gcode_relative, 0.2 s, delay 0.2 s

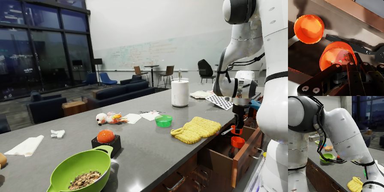R 225 -391 -16, 3 1 -100, -41 91 0, 6. Camera 15 488 410, 73 -64 -23, -67 -74 -7

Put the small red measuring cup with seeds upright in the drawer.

G91 G1 X-2.3 Y0.5 Z-12.3 A0.0 B-0.3 C-7.6 S0.2
